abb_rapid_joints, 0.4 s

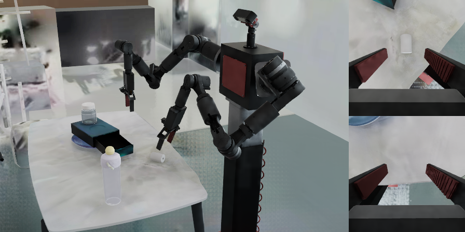R joints -71 61 125 -111 45 141 16, 442 -435 115, 0 0 -100, 1 -100 0, 86. L joints 36 88 -52 -104 -38 104 -34, 402 65 91, 22 -29 -93, -78 -63 1, 84. Camera 932 1678 859, -32 -88 -34, -94 34 0
T_ROB_R: MoveAbsJ [-70.6,60.6,124.8,-111.4,45.4,141.2,16.1], vmax, fine, tool0;
T_ROB_R: g_MoveTo 85.6;
T_ROB_L: MoveAbsJ [35.6,88.4,-51.6,-103.7,-37.7,104.0,-33.9], vmax, fine, tool0;
T_ROB_L: g_MoveTo 84.1;

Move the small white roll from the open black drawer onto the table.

T_ROB_L: MoveAbsJ [33.4,88.3,-53.5,-106.2,-39.8,107.7,-35.0], vmax, fine, tool0;
T_ROB_L: g_MoveTo 85.6;
